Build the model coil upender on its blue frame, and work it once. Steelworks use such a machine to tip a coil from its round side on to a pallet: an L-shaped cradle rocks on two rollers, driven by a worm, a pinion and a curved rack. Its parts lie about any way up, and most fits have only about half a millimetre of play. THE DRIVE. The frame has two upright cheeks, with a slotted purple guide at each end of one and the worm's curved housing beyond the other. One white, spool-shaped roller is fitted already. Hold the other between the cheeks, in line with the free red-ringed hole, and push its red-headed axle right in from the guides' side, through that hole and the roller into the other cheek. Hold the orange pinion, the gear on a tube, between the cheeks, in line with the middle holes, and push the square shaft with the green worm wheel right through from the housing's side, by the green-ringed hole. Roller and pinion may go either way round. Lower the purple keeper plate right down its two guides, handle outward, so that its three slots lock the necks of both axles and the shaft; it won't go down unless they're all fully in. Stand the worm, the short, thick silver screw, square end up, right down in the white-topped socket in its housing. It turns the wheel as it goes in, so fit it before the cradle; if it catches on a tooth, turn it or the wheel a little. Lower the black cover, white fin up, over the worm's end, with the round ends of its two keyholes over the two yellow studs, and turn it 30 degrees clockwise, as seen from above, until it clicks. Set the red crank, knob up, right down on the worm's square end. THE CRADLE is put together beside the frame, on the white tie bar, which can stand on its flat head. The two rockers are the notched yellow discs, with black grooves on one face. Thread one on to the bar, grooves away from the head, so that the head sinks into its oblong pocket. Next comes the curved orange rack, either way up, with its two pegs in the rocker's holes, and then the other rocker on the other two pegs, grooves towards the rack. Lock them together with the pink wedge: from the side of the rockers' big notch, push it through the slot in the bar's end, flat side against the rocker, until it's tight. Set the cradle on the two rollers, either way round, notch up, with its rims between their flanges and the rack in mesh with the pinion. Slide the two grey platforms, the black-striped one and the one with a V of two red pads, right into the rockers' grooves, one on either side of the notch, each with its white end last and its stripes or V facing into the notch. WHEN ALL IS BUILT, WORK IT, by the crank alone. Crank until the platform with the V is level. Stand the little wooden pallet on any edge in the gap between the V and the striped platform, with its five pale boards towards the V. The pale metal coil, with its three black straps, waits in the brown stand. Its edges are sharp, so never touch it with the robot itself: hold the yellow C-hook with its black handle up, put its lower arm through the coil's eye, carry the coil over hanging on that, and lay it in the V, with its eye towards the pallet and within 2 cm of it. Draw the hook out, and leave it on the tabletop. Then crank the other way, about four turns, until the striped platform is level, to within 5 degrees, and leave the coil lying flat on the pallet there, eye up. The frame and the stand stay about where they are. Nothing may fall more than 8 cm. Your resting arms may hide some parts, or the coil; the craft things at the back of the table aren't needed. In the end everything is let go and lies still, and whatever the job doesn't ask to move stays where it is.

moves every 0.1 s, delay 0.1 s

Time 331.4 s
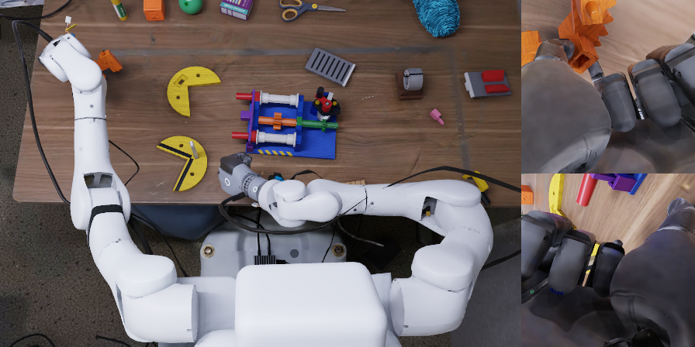C573 R494805350527571565592500462072e603744311 L389789415522597490412524542019e423738308

R499498500 L516488481503518501490
L516489482503518501490
L516490482503518500490
L515491482503517500490e480499473
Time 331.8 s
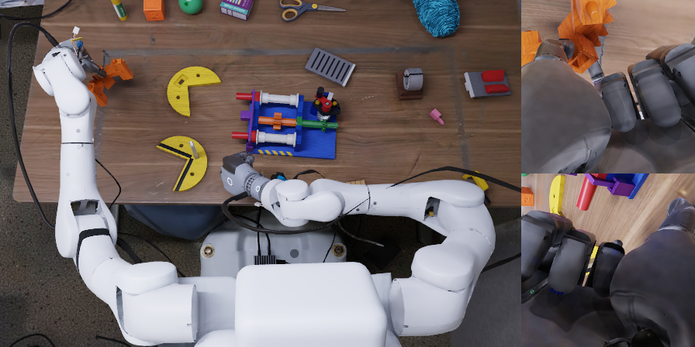C573 R494805351526571565592500462072e605744310 L398784409519597489427522565019e415742295

L514492482503517501490e480496474
L514493482503518502490
L515494483503518501490
L515494483503517501490
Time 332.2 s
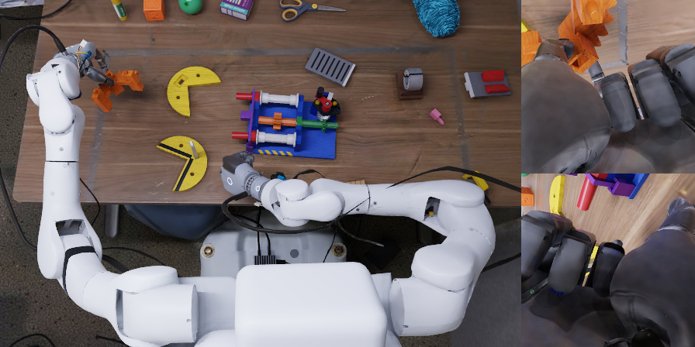C573 R494805351526571565592500462072e605744310 L406780403516598488447519583019e409742285

L515494483503517500490
L515495484503517500490
L514495484503517501490e489491488
L515495484503517501490e489490490
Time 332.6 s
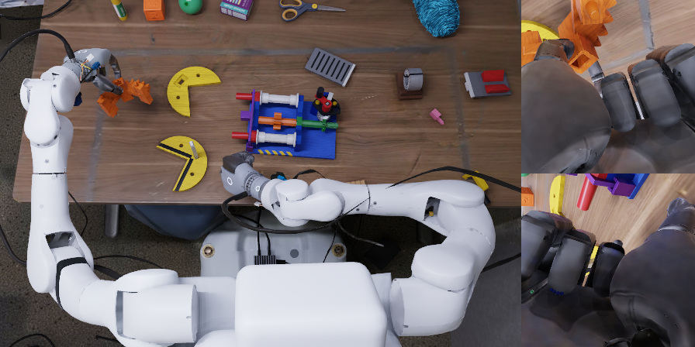C573 R494805351526571565592500462072e605744310 L414778397512599489471515595019e406740279

L515496484502518501490
L516497485502518500490
L515497486503517500490
L515496486503517500490
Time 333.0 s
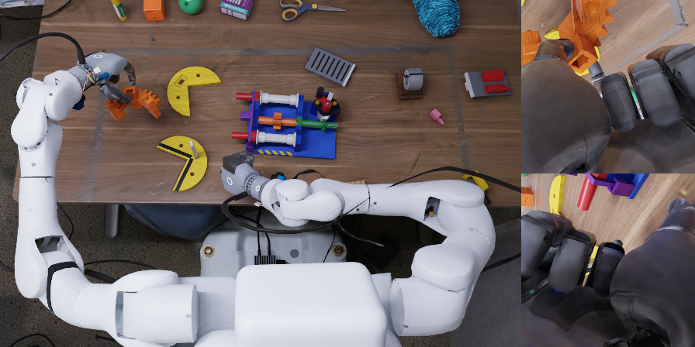C573 R494805351526571565592500462072e605744310 L422776390509599489498511599019e403737277

L515496485503517500490
L516496486503517500490
L518497486503518500490
L518497486503518500490
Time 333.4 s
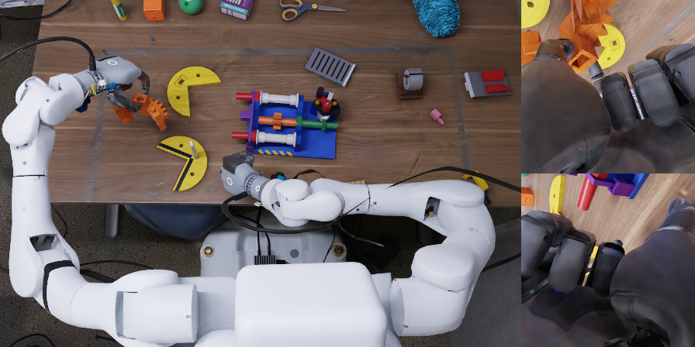C573 R494805351526571565592500462072e605744310 L429774385506599491520507598019e401735277

L518498487503517500490
L518498487503517500490
L519498486502518499490
L518499487502518499490
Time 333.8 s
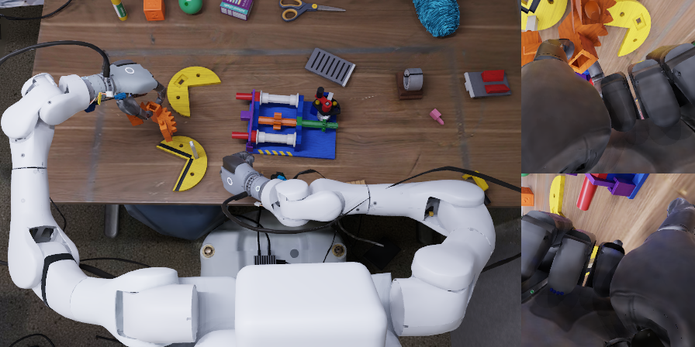C573 R494805351526571565592500462072e605744310 L438773378504600495548503587019e401733282

L518501487503518500490
L520501487503518500490
L520502487502518500490
L520503487502518500490
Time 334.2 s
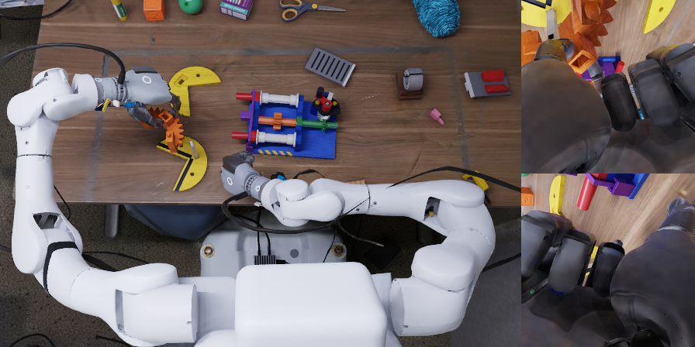C573 R494805351526571565592500462072e605744310 L446773372502600498570500571019e403731288

L519505488503517500490e504494515
L516505489502514499490e497484511
L512504491501511500490
L504503495500506501490
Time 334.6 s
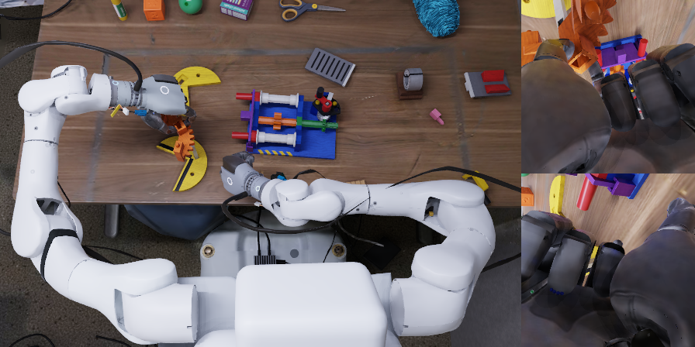C573 R494805351526571565592500462072e605744310 L454775368503600501583497555019e403728293

L504502495500505501490
L506503495501506500490
L507503495501506500490
L506502495500505500490
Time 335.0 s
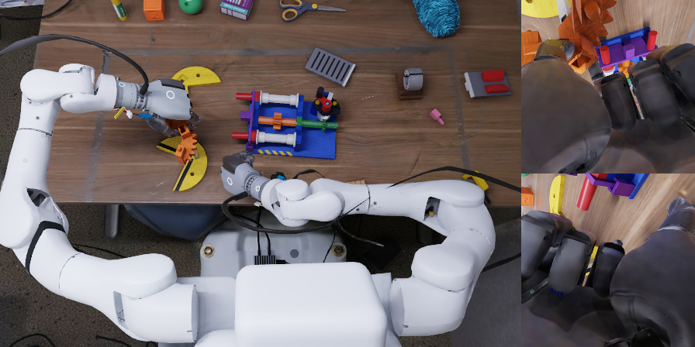C573 R494805351526571565592500462072e605744310 L456776366502600502588497547019e400718295

L506502495500505500490
L505502496501505500490
L505501497501505500490
L504500498
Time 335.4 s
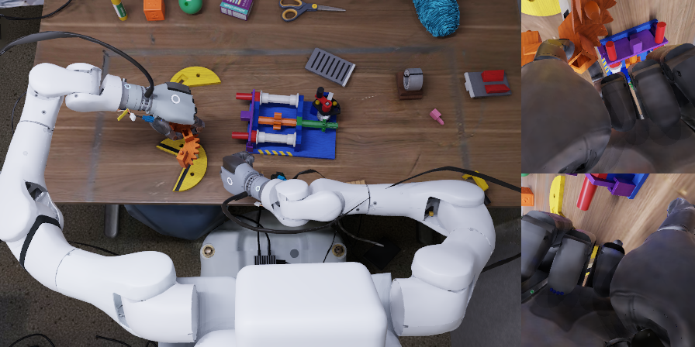C573 R494805351526571565592500462072e605744310 L458777364502600503591497541019e399714297

L502499499
hold
hold
hold
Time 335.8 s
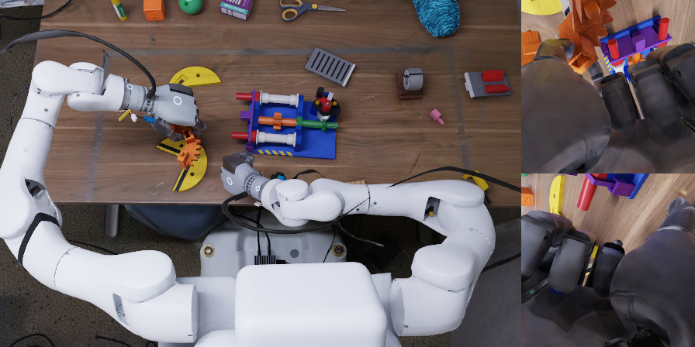C573 R494805351526571565592500462072e605744310 L459778364502600503592497539019e399713298

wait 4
L500500502
L499501503
L499501502
hold
hold
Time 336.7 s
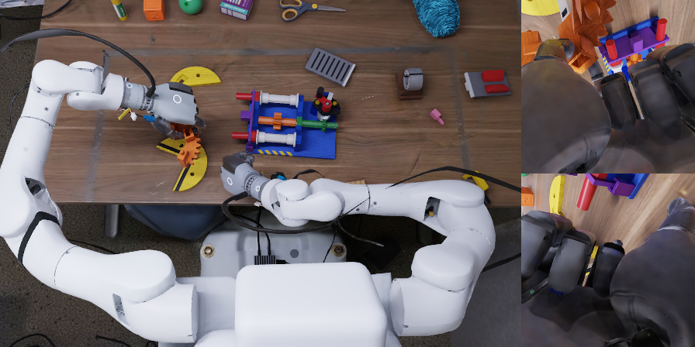C573 R494805351526571565592500462072e605744310 L459778365502600503592497539019e400712298

hold
L500500500500499501490
L500500499
hold
hold
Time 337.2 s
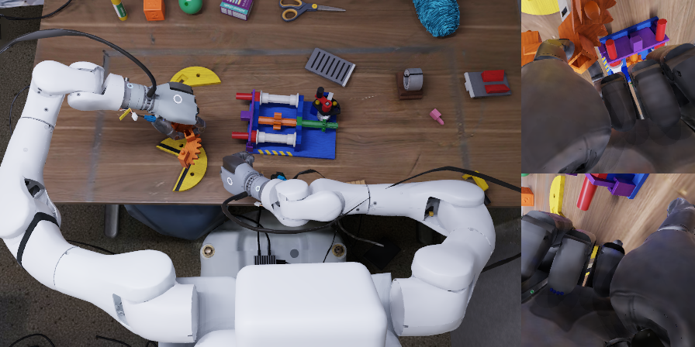C573 R494805351526571565592500462072e605744310 L459777364502600503592497540019e399712298

hold
hold
L499503500
L499505500
L500505500
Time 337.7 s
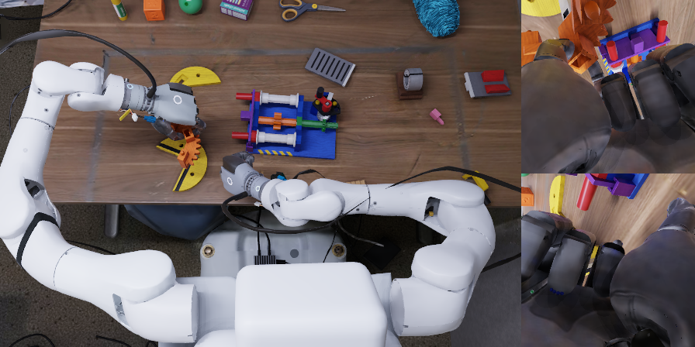C573 R494805351526571565592500462072e605744310 L458778364501600503592498540019e399712298

L501504500
L500505501e499494501
L500505501e498492501
L499505500
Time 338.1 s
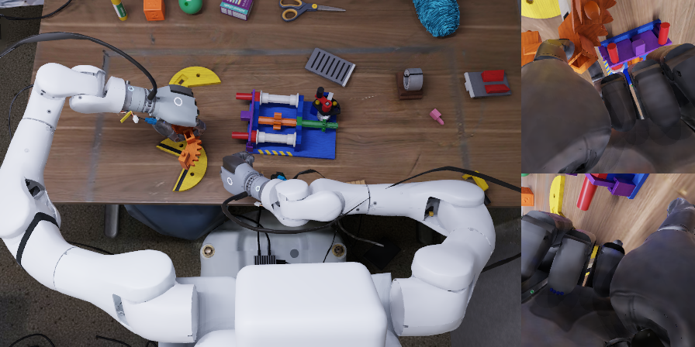C573 R494805351526571565592500462072e605744310 L458780364502600503592497540019e399712298

L500506500
L500507500
L500506500
L500502501
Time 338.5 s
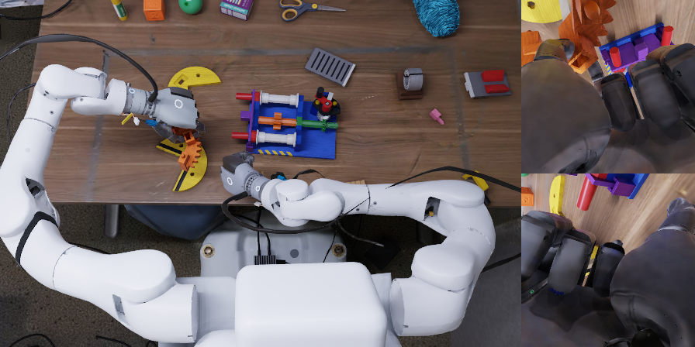C573 R494805351526571565592500462072e605744310 L458783364501600503592498540019e399711298

Le499494501
Le499494501
hold
hold
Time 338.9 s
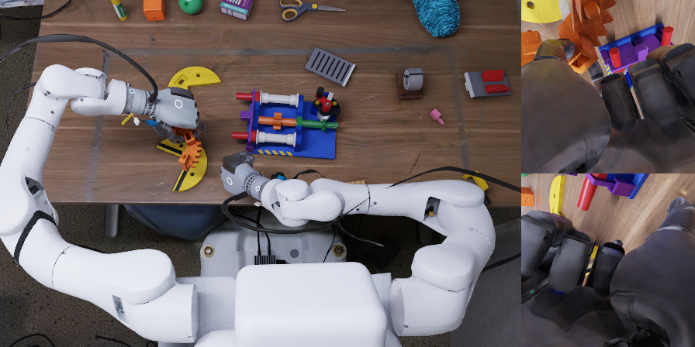C573 R494805351526571565592500462072e605744310 L458783364502600503592497540019e399710298

hold
L500510500
L501520500
L502525499
L501522500
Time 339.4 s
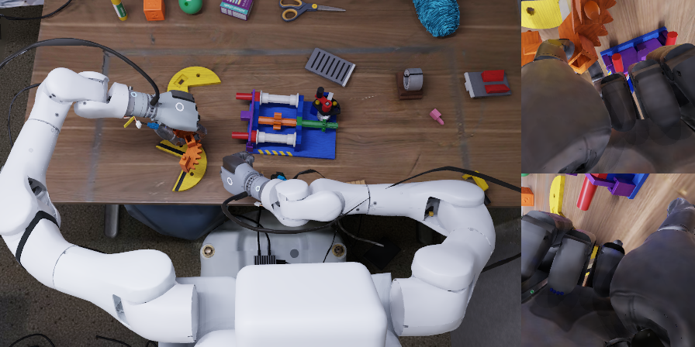C573 R494805351526571565592500462072e605744310 L458787364501600503592498540019e399712298

L501514500
L501511500e501496503
L501511500e500495503
L499512499
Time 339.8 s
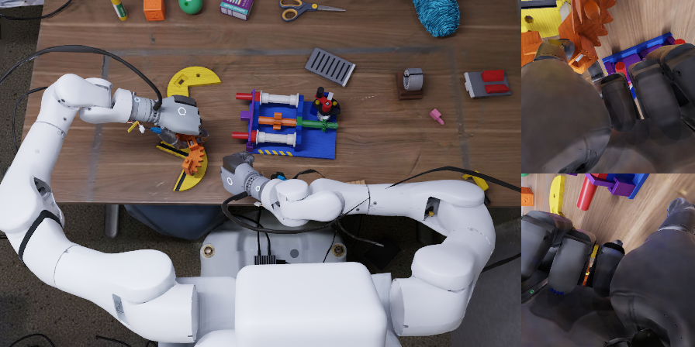C573 R494805351526571565592500462072e605744310 L459794365502600503592497540019e400714299

L500509499
L500508500
L500508499
L500509499
